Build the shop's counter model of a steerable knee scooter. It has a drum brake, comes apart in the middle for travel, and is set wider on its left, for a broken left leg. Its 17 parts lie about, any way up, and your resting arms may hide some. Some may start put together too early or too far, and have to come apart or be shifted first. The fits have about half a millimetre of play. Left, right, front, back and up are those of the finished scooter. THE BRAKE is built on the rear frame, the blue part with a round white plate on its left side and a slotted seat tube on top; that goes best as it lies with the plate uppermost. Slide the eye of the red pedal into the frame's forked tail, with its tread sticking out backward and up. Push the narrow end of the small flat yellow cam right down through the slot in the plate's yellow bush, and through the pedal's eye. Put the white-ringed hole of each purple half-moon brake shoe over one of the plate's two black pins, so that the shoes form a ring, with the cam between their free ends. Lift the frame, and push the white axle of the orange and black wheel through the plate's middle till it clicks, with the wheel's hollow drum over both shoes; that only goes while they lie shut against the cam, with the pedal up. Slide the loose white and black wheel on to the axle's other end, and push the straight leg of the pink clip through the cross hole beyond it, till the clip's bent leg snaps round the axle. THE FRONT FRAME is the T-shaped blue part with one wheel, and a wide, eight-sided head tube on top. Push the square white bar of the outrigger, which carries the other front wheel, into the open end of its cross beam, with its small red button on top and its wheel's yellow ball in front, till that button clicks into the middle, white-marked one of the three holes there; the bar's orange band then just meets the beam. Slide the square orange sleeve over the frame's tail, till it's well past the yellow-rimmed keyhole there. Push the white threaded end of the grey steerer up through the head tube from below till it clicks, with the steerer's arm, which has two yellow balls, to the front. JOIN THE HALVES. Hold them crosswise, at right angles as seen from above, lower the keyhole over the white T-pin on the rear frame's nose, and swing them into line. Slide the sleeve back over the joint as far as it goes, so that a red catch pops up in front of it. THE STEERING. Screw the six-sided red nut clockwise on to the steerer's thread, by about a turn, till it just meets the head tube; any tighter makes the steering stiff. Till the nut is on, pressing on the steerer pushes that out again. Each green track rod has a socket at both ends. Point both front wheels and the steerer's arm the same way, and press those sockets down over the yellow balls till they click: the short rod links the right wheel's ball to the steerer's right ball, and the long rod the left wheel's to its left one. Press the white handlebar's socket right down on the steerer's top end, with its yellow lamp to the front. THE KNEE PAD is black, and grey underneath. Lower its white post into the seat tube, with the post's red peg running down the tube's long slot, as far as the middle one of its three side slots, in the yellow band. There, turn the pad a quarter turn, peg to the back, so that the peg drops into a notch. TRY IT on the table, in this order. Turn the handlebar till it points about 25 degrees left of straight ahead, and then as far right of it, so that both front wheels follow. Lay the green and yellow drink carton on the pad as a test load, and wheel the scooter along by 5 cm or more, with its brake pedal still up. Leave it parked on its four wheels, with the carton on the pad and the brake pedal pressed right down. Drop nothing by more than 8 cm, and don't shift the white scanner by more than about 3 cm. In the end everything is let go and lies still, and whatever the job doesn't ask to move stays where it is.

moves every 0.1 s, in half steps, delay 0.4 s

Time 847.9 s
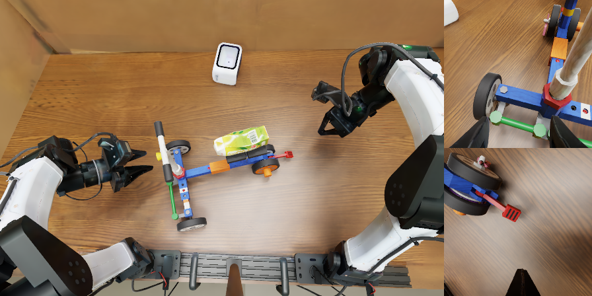C567 R559649324460591493566534567000 L445647307577550539546498411042

R500496500
hold
hold
hold
hold
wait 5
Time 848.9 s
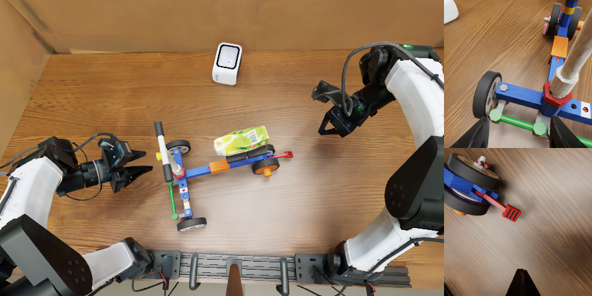C567 R559649324460591493566534567000 L445648307577550539547498412042

hold
hold
hold
hold
hold
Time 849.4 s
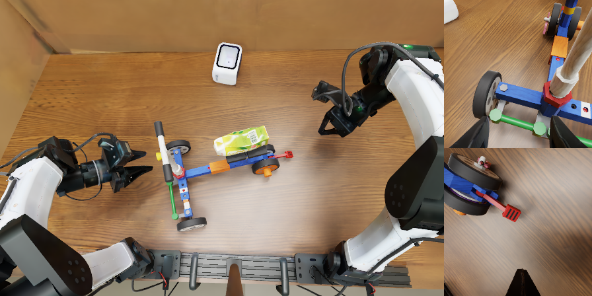C567 R559649324460591493566534567000 L445648307577550539547498412042

hold
hold
hold
hold
hold
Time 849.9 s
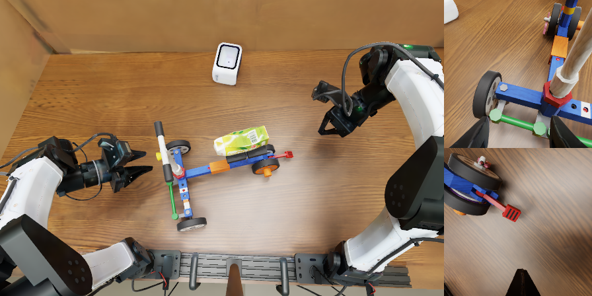C567 R559649324460591493566534567000 L445648307577550539547498412042

done
